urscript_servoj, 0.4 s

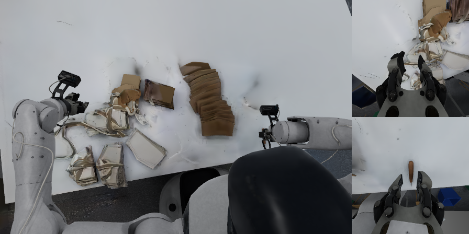R joints 54 -35 -76 -137 64 48 8, 247 -265 30, 7 -1 -100, -15 -99 0, 37. L joints -36 -16 34 -78 -7 -29 -58, 486 474 184, 36 -21 -91, -49 -87 1, 32. Camera 199 152 1072, 19 -3 -98, -17 -99 0
servoj([0.9491, -0.6192, -1.3319, -2.3879, 1.1221, 0.8309, 0.1324]) # right
rq_move(176) # right
servoj([-0.6280, -0.2733, 0.5857, -1.3615, -0.1206, -0.5085, -1.0124]) # left
rq_move(188) # left

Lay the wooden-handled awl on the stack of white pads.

servoj([0.9406, -0.7047, -1.3712, -2.3738, 1.1875, 0.7591, 0.0717]) # right
rq_move(178) # right
rq_move(187) # left
